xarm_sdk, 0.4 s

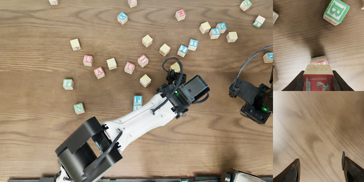R 240 -315 127, 11 0 -99, 80 -59 9, 48. L 272 -72 85, 32 -8 -94, -22 -98 1, 29. Camera 35 63 900, 32 -3 -95, -1 -100 3
right.set_servo_cartesian([240.4, -315.2, 126.8, 175.1, -3.6, 54.1])
right.set_gripper_position(405)
left.set_servo_cartesian([271.9, -71.5, 84.7, 179.1, -19.2, -12.2])
left.set_gripper_position(246)

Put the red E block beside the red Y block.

right.set_servo_cartesian([226.5, -315.6, 106.4, 180.3, -4.7, 59.7])
right.set_gripper_position(411)
left.set_servo_cartesian([234.2, -72.8, 88.6, 173.7, -23.6, 1.9])
left.set_gripper_position(114)
